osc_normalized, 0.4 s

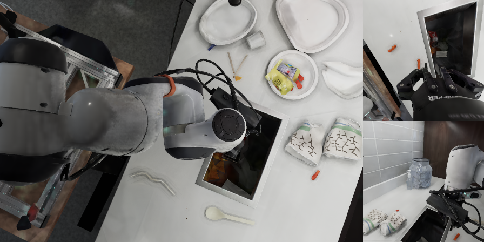R 426 174 50, -2 0 -100, 98 -19 -2, 33. Camera 403 16 1271, -7 14 -99, 90 43 0

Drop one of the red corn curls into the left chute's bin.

[-0.122, -0.017, -0.051, 0.002, 0.005, -0.016, 0.27]
